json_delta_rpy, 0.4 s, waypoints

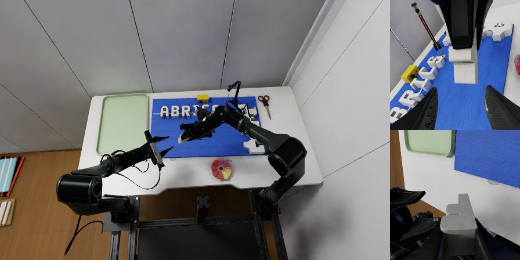R 248 28 219, -1 68 -74, 7 -73 -68, 22. L 233 99 205, 46 -85 -27, -87 -37 -33, 42. Camera -169 14 1057, 47 -3 -88, -6 -100 0

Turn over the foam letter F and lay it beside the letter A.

{"right": {"position": {"x": 0.3, "y": 0.2, "z": 1.6}, "rotation": {"roll": -16.5, "pitch": -35.4, "yaw": 49.1}, "grip": 0.04}, "left": {"position": {"x": -0.1, "y": 0.1, "z": -0.2}, "grip": 0.43}}
